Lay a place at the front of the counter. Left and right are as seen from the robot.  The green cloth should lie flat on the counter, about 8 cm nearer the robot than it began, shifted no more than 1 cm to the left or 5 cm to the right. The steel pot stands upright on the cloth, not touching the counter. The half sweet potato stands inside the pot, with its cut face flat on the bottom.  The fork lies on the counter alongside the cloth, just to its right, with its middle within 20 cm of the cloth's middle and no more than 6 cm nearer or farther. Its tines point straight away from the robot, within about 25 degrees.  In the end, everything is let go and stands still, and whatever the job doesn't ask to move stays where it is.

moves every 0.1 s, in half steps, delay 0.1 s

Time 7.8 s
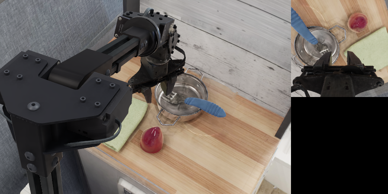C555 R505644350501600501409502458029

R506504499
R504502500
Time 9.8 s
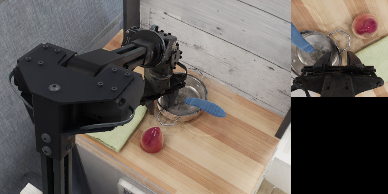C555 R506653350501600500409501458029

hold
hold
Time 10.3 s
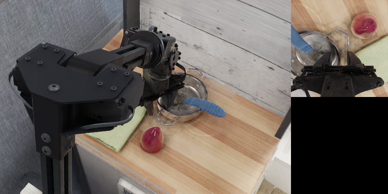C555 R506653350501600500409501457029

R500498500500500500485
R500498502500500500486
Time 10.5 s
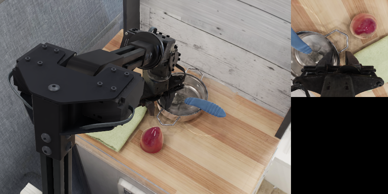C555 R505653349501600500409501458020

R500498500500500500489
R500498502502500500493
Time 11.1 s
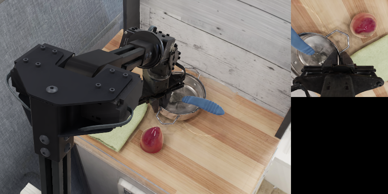C555 R506653350501600501409501458006

R504484502
R508466503
R508456503
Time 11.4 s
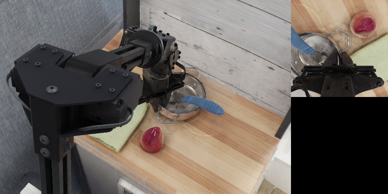C555 R505652349500600499409500458006

R509450507
R509458509506500497495
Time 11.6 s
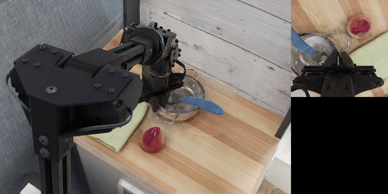C555 R505651349499600497409498458006

R509474507508500497495
R506484503
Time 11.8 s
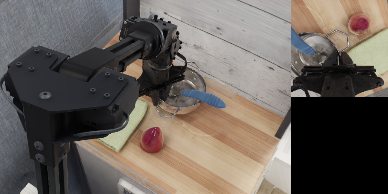C555 R505647350499600498409499458006

R507486505
R505486506
R504486504
R504490504
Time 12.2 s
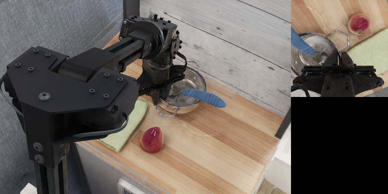C555 R505647350500600498409499458006

R502492504
R502496502
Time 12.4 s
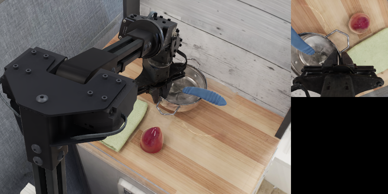C555 R505646350500600500409500458006

hold
hold
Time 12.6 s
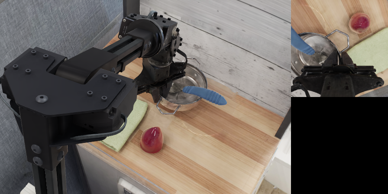C555 R505646350500600500409500458006

hold
R498484498
R496468496500504500495
R468466497500514500495
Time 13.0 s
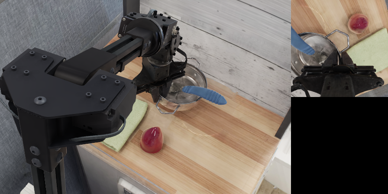C555 R505644350500600499409499458006

R437472496500524500495
R405490491500538500495
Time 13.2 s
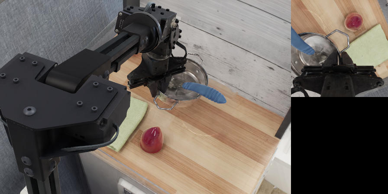C555 R503640350500600501405500468006

R376506488498546500495
R376526486498542500495
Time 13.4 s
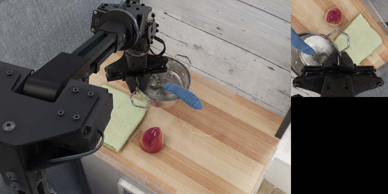C555 R493638349499600500401499486006

R384538489500536498495
R420552488498520498495
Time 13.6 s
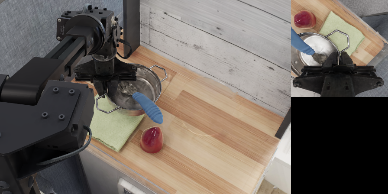C555 R481641349498600500400498504006

R451560491498504500495
R479552492
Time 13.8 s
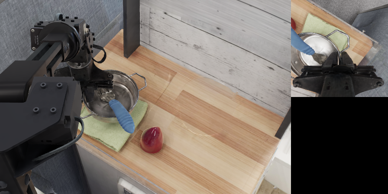C555 R473644349499600503400498509006

R493544489494500499495
R497526492
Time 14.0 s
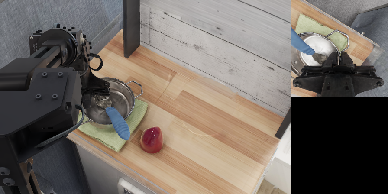C555 R472648349499600502401499510006

R499516490
R499510492
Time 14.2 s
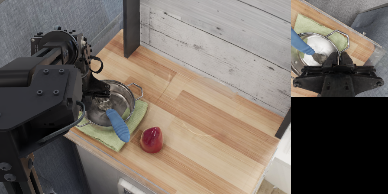C555 R472650349499600502401499511006

R499510492
R497510494
R499510492
R497508494
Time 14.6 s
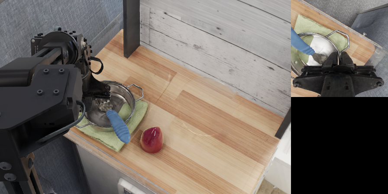C555 R472650349499600501401499511006

R498506496
R500506496
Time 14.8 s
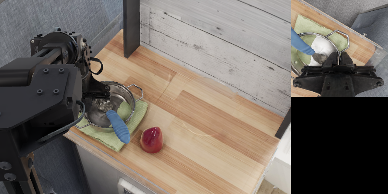C555 R472650349499600501401499511006

R500504496
R500504498
R500504498
hold
R500502498500498500535
R498500498498500500535
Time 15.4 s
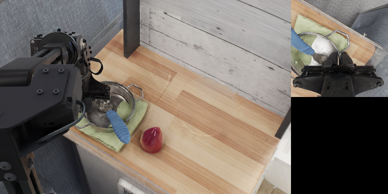C555 R472650349499600501401499511006

R500498500500500500525
R500494504502500500507
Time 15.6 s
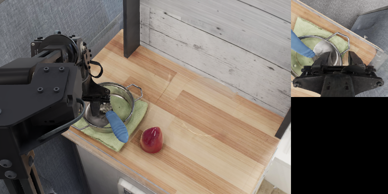C555 R472651348499600500401499510036

R502480504
R502466504
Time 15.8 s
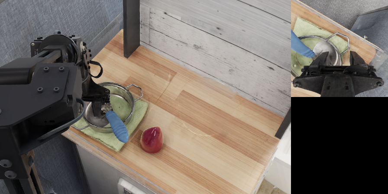C555 R472651348499600500401499510040

R508448501500494500500
R512428503500488500500
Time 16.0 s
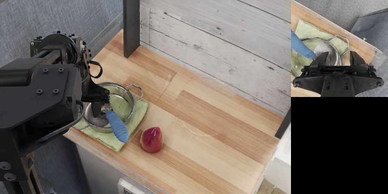C555 R472650346499600497400500510040

R537432486492468499500
R561446464484452498500
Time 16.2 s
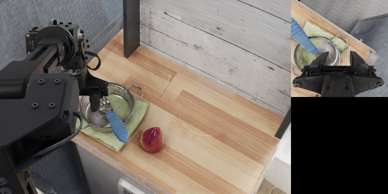C555 R472644345499600494400499500040

R576466452481452496500
R577480448481452494500
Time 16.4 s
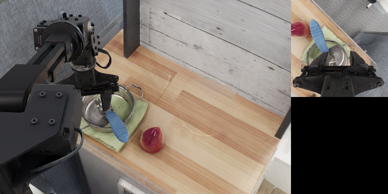C555 R477641341501599488401499485040

R560494456487472495500
R543504466494492499500
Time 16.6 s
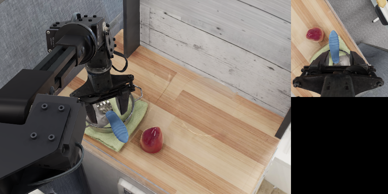C555 R486639336507598481407500464040

R524500483
R512494495
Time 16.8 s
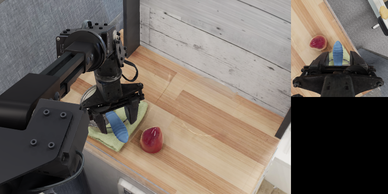C555 R489640332508597478408499462040

R506492499
R506492499
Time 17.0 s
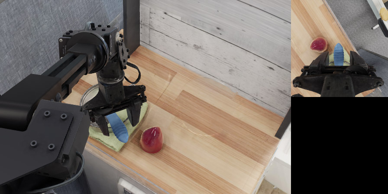C555 R489640332507597478407499462040

R504494500
R504494500
R504496500
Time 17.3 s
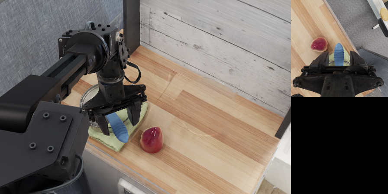C555 R489639332508597479408499462040

R504498500
hold
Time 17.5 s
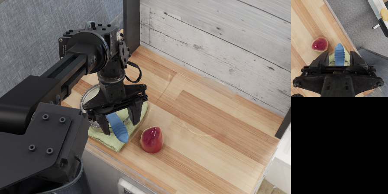C555 R490639332508597479408499462040

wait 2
R494518501
R488540499500504500500
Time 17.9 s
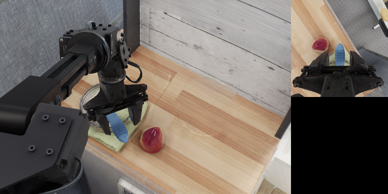C555 R490639332508597479408499462040

R490542497
R494538497
